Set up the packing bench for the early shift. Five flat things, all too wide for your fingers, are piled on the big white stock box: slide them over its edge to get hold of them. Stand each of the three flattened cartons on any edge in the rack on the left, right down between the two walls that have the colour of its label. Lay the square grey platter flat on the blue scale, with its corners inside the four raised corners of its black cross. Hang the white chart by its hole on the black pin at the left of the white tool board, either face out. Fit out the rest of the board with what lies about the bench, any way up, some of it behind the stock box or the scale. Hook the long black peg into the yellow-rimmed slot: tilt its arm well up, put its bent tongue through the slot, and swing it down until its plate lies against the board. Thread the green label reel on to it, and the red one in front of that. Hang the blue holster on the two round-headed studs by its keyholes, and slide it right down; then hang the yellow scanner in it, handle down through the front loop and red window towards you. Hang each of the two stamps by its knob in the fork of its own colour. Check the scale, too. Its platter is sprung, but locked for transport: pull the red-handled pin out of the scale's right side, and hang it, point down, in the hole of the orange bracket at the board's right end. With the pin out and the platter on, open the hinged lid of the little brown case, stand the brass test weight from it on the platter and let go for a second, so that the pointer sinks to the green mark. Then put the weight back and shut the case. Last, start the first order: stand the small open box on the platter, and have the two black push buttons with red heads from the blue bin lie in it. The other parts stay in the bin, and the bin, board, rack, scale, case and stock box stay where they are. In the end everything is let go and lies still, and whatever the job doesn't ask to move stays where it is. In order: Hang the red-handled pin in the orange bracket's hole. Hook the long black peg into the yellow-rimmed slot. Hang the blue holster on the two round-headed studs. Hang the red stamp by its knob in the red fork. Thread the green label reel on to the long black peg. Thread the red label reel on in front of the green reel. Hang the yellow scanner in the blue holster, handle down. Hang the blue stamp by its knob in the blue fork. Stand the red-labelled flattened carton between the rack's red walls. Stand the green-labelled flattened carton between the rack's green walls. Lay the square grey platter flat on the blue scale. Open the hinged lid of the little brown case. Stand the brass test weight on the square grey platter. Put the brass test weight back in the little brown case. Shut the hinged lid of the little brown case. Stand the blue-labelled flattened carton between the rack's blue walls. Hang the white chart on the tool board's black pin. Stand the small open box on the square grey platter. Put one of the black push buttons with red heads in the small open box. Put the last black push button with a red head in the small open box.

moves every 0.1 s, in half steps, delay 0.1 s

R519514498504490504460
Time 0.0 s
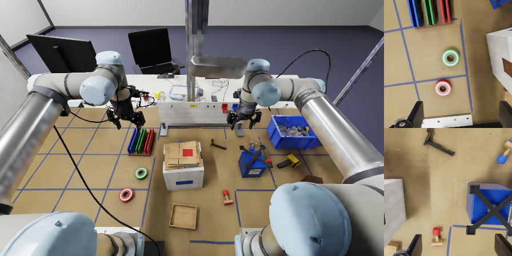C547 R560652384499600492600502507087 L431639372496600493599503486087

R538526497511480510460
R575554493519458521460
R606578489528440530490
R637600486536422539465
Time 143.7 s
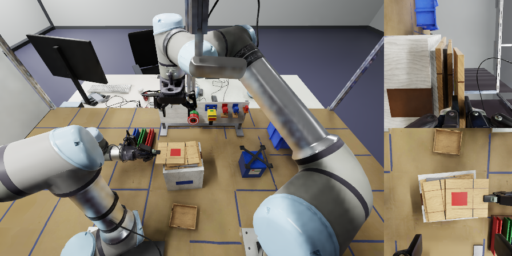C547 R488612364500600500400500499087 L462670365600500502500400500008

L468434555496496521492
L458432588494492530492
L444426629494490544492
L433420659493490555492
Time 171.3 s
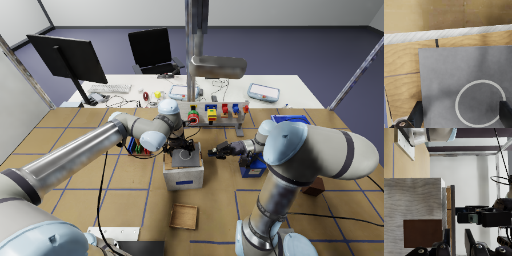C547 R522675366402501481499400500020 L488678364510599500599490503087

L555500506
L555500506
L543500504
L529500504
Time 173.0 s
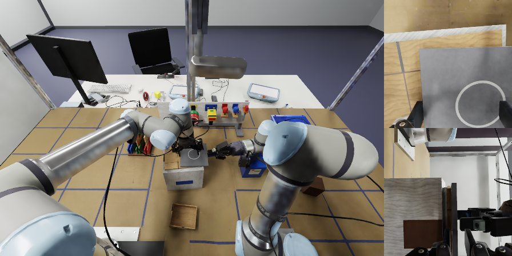C547 R521675365402501481499400500020 L497677365510599500599490503087

R465500494
R471502495
R479502496
R487502498500502500479 L496496500
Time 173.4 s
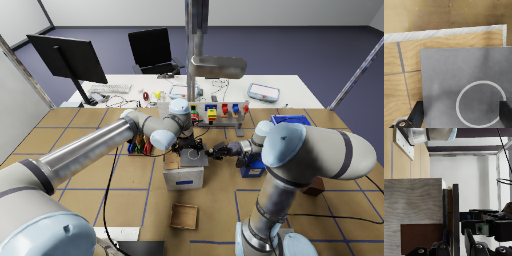C547 R517676365402500481500400500020 L497678365510599500599490503087

R494502499500502500479 L491490500
R498500499500502500479 L488480501
L490470502
R500498500500500500491 L492428507501498503500
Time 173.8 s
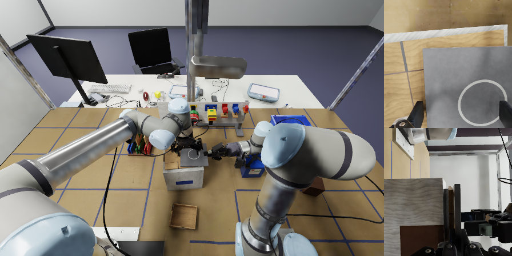C547 R516676365402500481500400500008 L496677365510599500599490503087

R500498500500500500492 L494386512500498504500
R500500500500500500492 L494342517501498507500
L493310519500498509500
L493288519500500509500
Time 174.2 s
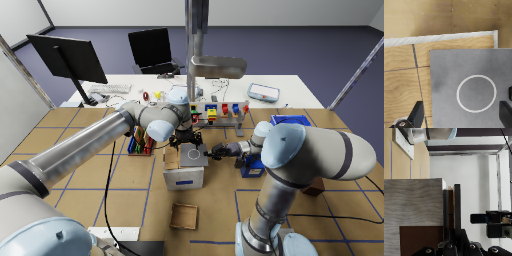C547 R516676364402500481500400500008 L495665366509600500600491504087

L493276519499500511500
L495276520499500511500
L495282520499500511500
L494306517500500509500
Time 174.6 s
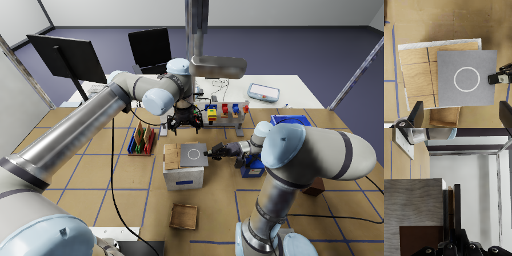C547 R516676364402500481500400500008 L495639369505600500600495504087

L495328515500500509500
L495368511499500506500
L496402507
L498438504
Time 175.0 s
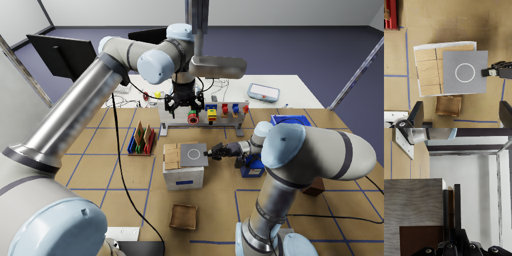C547 R516676364402500481500400500008 L494617371501600500600499504087

L501464503
L501482503
L502492501
hold
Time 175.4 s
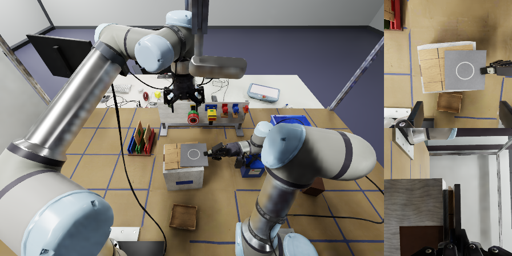C547 R516676364402500481500400500008 L494611372500600500600500504087

hold
hold
hold
hold
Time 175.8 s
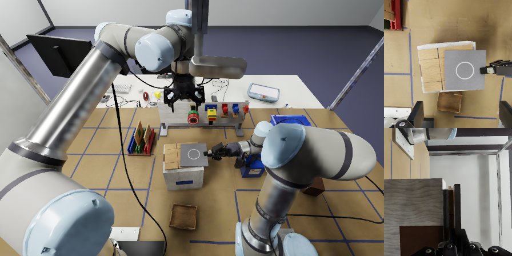C547 R516676364402500481500400500008 L494611372500600500600500504087

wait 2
R504480500
R511462501
R526452502
R538446504
R580456509
R616466514
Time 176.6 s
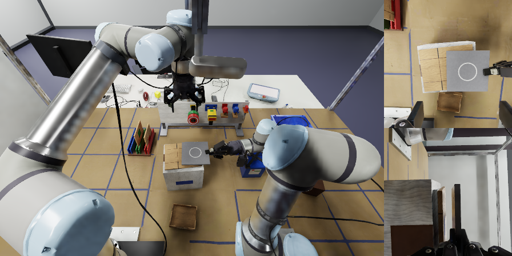C547 R519671364402500481500400501008 L494611372500600500600500504087

R658476520
R689484521
R708496522502500496492
R722506522
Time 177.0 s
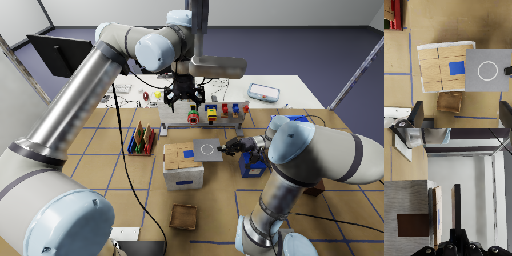C547 R536668367402500481500400500008 L494611372500600500600500504087

R726522523503502495492
R726534523501502494492
R722554522
R717570522
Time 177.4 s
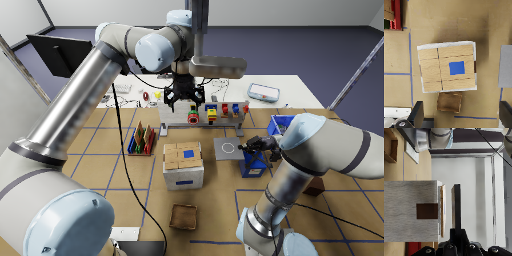C547 R562670370402502482498400500008 L494611372500600500600500504087

R698584524
R682594525499500502492
R652590523500498504492
R629584520499498506492
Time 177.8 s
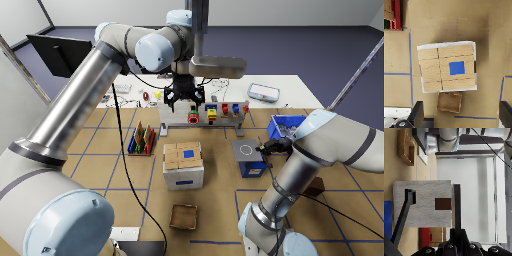C547 R586680373402503482497400500008 L494611372500600500600500504087

R596566515
R570550513
R543532508
R527520505
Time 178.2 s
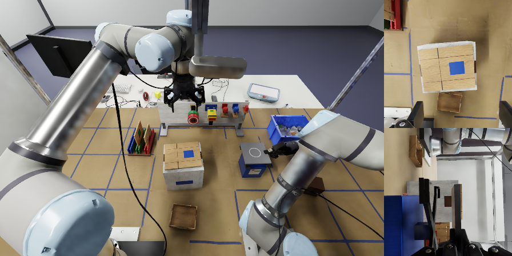C547 R599688375402501481499400500008 L494611372500600500600500504087

R514510503
R508504502
R504502502
hold
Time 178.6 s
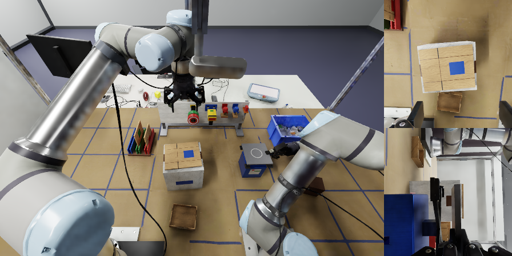C547 R601690375402500481500400501008 L494611372500600500600500504087

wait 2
R503502499
R506506496
R506508496
R506512496
R504514497
R503516499
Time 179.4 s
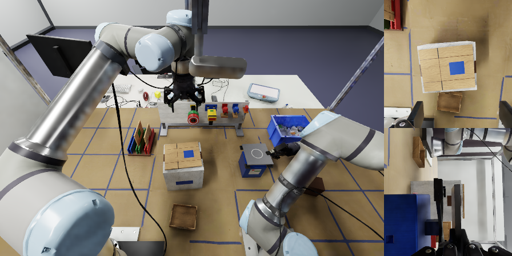C547 R602691375402501481499400500008 L494611372500600500600500504087

R501518498
R500518500
R498518499
R498518499
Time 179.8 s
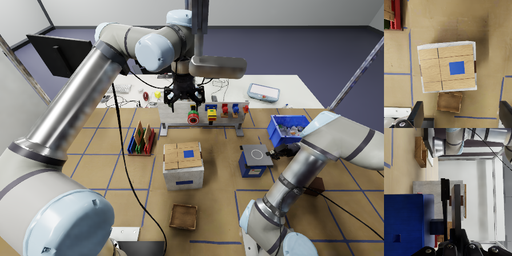C547 R603693375402501481499400500008 L494611372500600500600500504087

R498514499
R496510498
R496506498
R496504498
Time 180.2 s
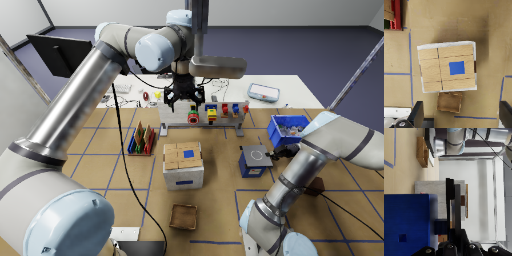C547 R603695375402501481499400500008 L494611372500600500600500504087

hold
hold
hold
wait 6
R502500501500498500514
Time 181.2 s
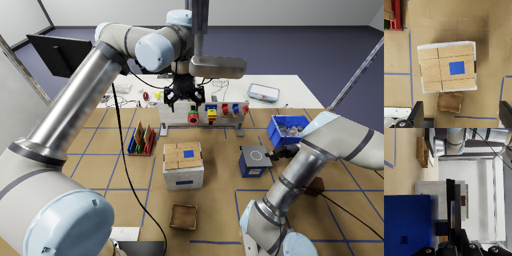C547 R602695375402500481499400500008 L494611372500600500600500504087

R502500501500498500514
R503500499500498500514
R503500499500498500514
R503498499500500500507
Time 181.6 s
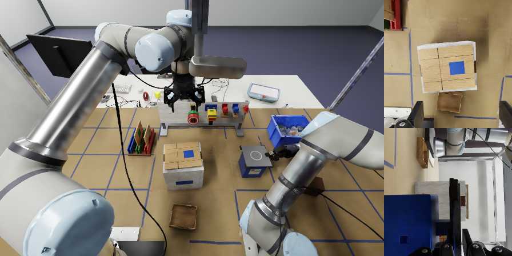C547 R602695375402500481500400500018 L494611372500600500600500504087

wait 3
R522500505
R545500509
R574500513502498496500
R598502514503496495500
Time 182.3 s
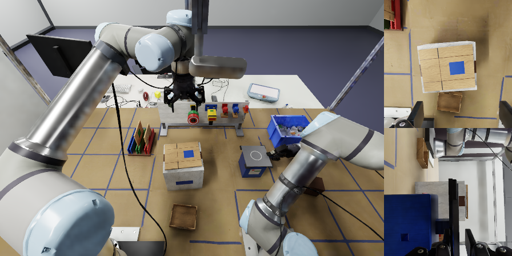C547 R605695375402500481499400500021 L494611372500600500600500504087

R606506498515480474540
R609510479527466455540
R602514458541448433540
R596514443550436418540
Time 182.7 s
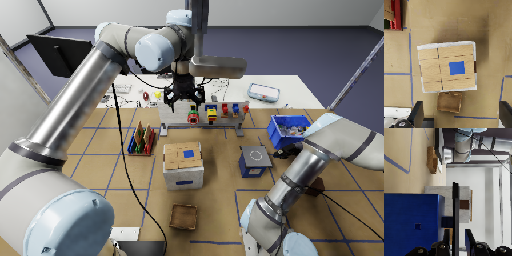C547 R617696375404510474491401495027 L494611372500600500600500504087

R592514434558428408540
R589514431560424403539
R588514428562424399526
R588514428563422397526
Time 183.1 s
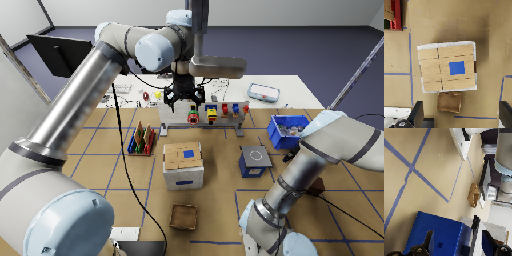C547 R628698367425550456462414466066 L494611372500600500600500504087

R590512429563422397516
R589510431563422397500
R586508432562424399500
R583506432561424401500
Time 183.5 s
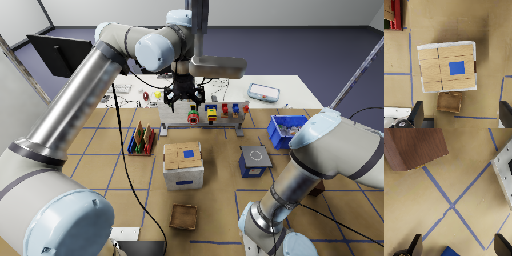C547 R639700359470585458449448431087 L494611372500600500600500504087

R573504440554432411500
R563502447549440422500
R548498459538454438500
R534498468528466454500
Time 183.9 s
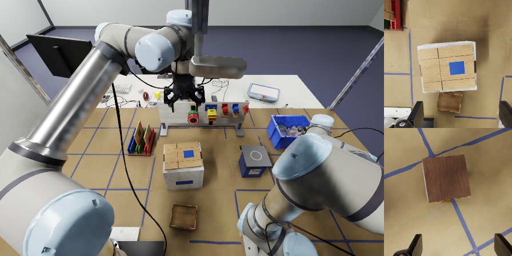C547 R649701352515596478460485409087 L494611372500600500600500504087

R522498478517478471500
R512498486509488482500
R506500492505494491500
R503500495
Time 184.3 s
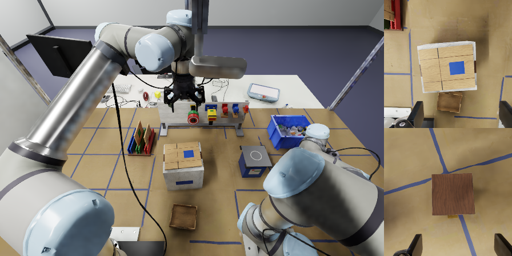C547 R652700349531594489469499405087 L494611372500600500600500504087

hold
hold
hold
hold
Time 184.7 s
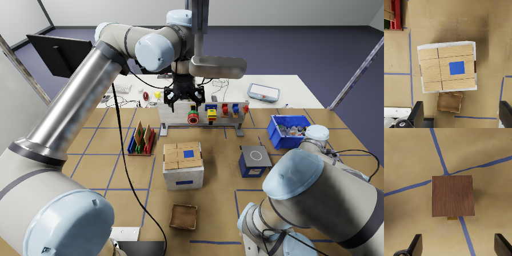C547 R652700348532594490470500405087 L494611372500600500600500504087

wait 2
R512514499
R524526497
R537548494500498500500
R547564490
R547574490
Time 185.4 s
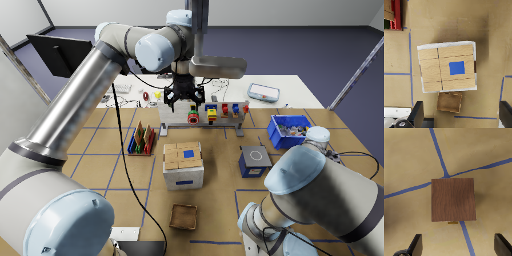C547 R655703348533594490470500405087 L494611372500600500600500504087

R543580490
R536574491
R528566494
R521556495
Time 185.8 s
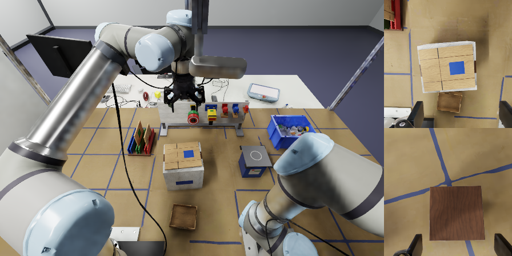C547 R660712347533594490471500404087 L494611372500600500600500504087

R516546495
R511532496
R507522499
R503512499500500500460
